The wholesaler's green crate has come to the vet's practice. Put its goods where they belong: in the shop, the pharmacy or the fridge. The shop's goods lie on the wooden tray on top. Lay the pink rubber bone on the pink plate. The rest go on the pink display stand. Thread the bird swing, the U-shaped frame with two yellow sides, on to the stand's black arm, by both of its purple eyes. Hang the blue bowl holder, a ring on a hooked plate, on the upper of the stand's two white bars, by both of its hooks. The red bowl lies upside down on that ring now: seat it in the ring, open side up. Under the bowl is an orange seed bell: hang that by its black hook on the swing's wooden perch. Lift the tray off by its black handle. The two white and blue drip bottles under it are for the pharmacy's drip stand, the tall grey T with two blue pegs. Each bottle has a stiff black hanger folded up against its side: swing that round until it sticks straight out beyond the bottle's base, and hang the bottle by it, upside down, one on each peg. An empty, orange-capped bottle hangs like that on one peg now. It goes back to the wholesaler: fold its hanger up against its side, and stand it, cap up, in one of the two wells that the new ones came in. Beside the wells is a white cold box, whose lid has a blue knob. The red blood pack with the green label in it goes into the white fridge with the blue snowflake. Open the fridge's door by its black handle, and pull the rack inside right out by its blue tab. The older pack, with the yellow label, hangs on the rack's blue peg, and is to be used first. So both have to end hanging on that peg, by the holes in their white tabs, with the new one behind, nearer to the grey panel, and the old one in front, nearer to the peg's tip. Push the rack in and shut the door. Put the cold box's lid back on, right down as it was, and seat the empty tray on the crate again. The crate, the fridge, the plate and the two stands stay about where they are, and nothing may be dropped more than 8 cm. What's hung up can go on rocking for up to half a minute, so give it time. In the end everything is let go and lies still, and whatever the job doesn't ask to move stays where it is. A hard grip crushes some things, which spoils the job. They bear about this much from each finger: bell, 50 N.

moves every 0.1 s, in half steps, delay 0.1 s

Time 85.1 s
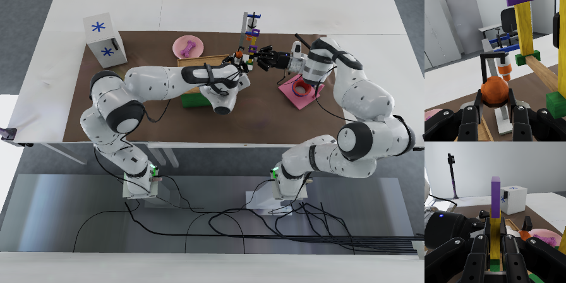C569 R543704439402500520520500598013e622655317 L534723455525514596594521472032e424657350

L480502497517490475490
L484506495517490473490
L484506493521490469490
L482504495517492477490
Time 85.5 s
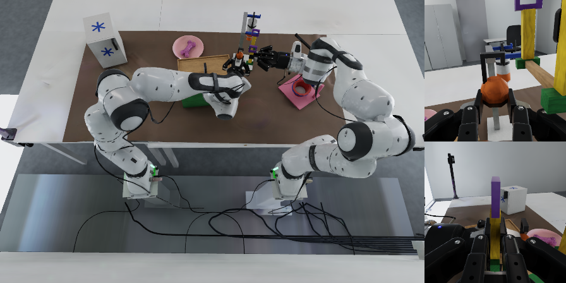C569 R543704439402500520520500598013e622655317 L535724455522502597597506477032e427659353

L480504495512494488490
L478500499506496498490
L474490501506496502490
L474486501506496504490
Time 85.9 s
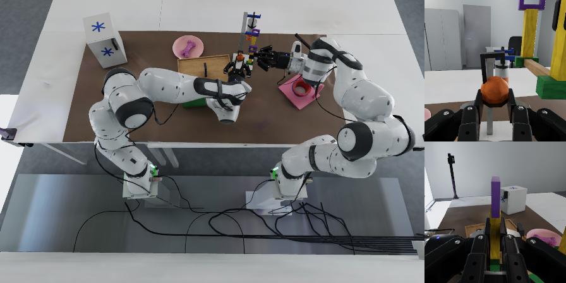C569 R543704439402500520520500598013e622655317 L536726454521497598598498479032e430661356

L474486501506496504490
L476490499
L480492497
L482494497
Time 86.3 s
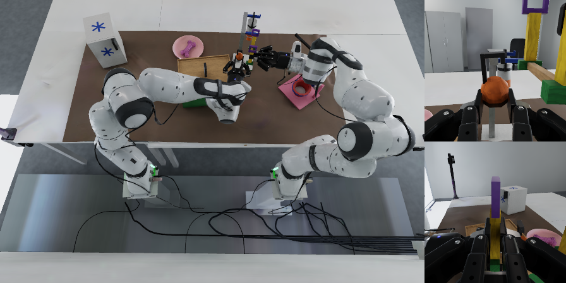C569 R543704439402500520520500598013e622655317 L535725455519495598598499481032e430661355

L486492496
L490492498
L494494498
hold
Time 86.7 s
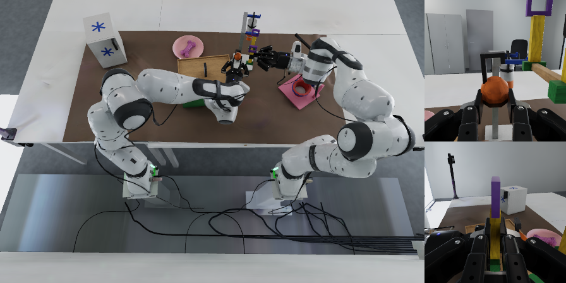C569 R543704439402500520520500598013e622655317 L533724454519494598598500481032e429660354

hold
L504504502
L504506504
L504506504
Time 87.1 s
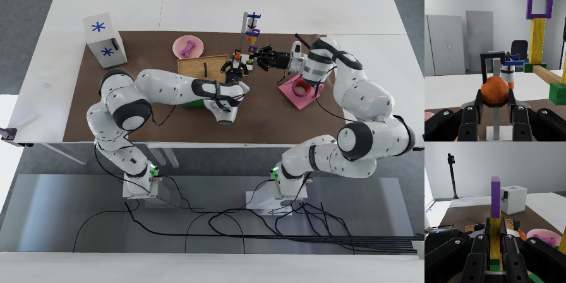C569 R543704439402500520520500598013e622655317 L532724454519493598598501481032e428660354

L504506502
L504506502
L506504502
L504504502
L504504502
L504502502
